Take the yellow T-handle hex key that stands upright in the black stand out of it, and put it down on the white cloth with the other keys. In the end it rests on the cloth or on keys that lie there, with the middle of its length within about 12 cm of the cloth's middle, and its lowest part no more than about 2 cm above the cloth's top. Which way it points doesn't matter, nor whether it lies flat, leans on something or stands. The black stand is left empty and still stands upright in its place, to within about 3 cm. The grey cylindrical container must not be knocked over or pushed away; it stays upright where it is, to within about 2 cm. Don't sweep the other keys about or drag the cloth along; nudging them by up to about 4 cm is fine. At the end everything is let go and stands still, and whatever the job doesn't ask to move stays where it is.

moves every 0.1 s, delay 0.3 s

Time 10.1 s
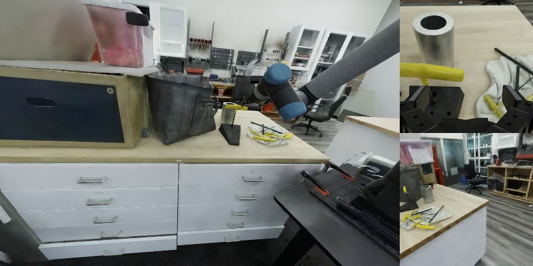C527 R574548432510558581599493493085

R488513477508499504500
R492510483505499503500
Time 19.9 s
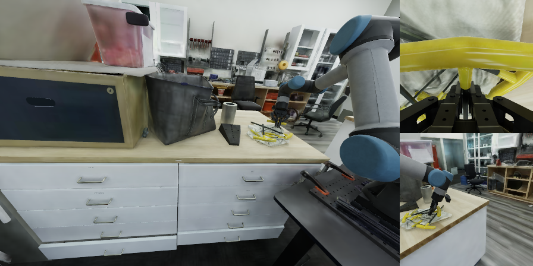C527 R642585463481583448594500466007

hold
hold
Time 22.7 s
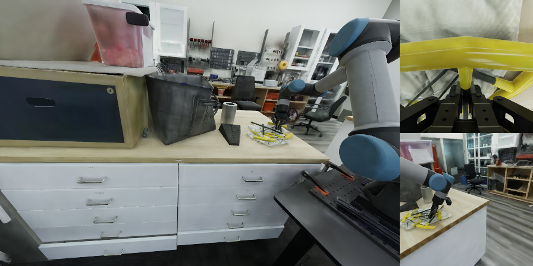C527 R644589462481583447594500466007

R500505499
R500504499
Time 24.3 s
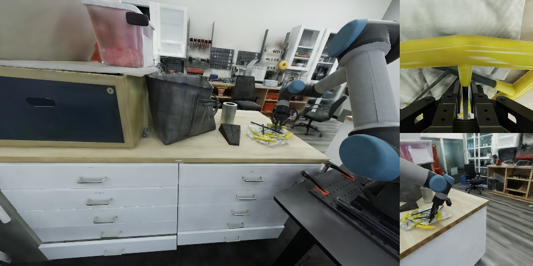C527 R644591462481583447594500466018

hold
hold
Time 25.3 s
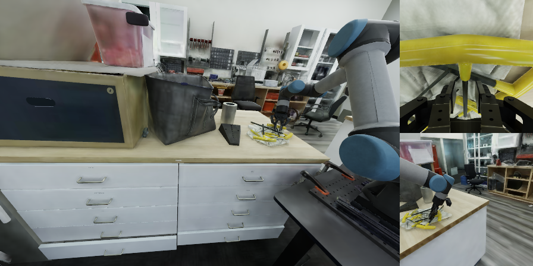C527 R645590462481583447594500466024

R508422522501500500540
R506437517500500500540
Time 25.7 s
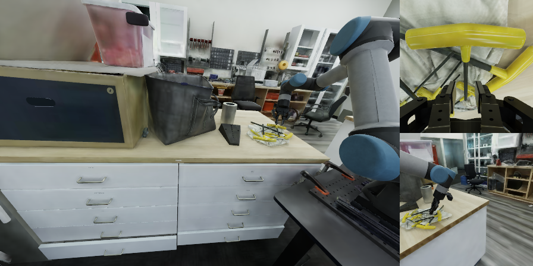C527 R646579466481583447594500466024

R501486503500500500537
R501493501500500500522
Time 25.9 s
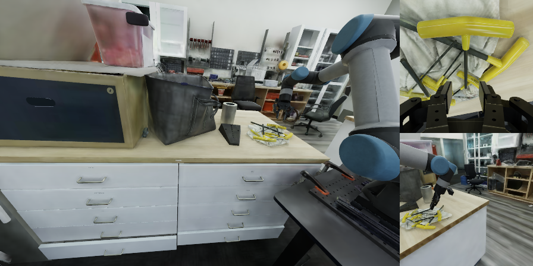C527 R647571468481583447594500466041

R501496500500500500521
R500498500500500500516
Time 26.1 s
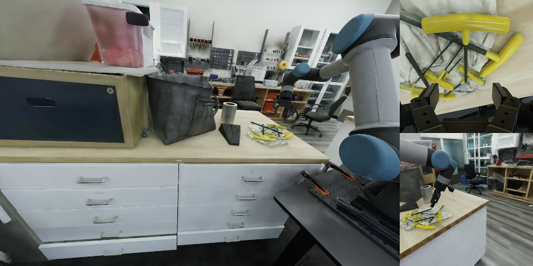C527 R647567469481583447594500466064

R500499500500500500505
hold
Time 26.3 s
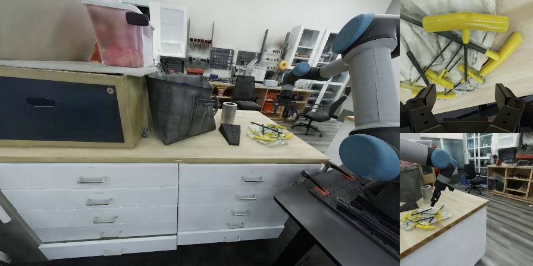C527 R647566469481583447594500466075

hold
hold
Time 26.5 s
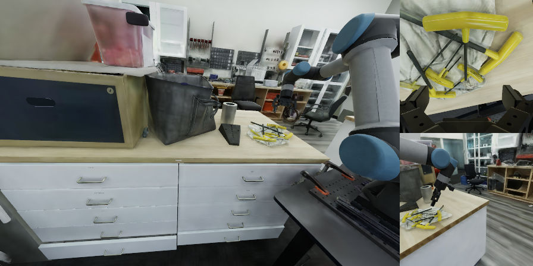C527 R647565469481583447594500466085

hold
hold
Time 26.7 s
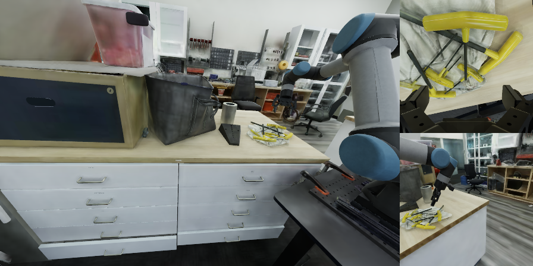C527 R647565469481583447594500466085

hold
hold
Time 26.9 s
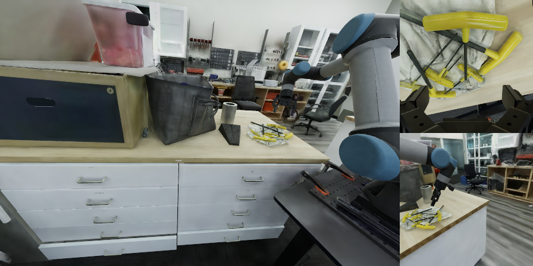C527 R647565469481583447594500466085

hold
hold
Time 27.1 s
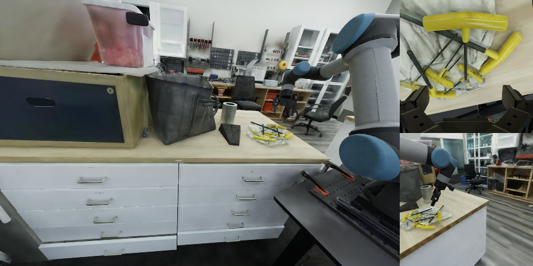C527 R647565469481583447594500466085

hold
hold
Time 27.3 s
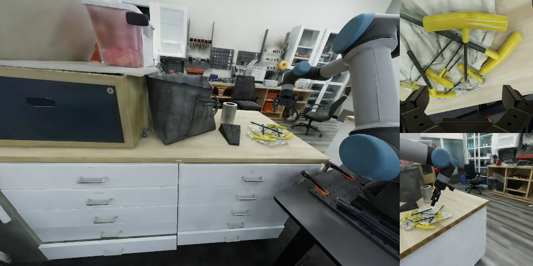C527 R647565469481583447594500466085

hold
hold
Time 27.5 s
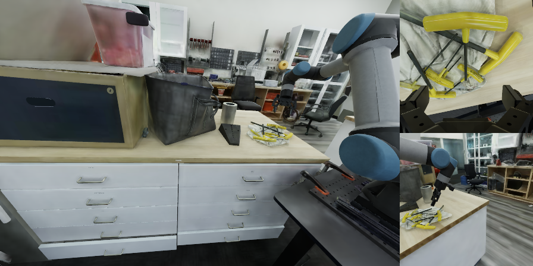C527 R647565469481583447594500466085

done
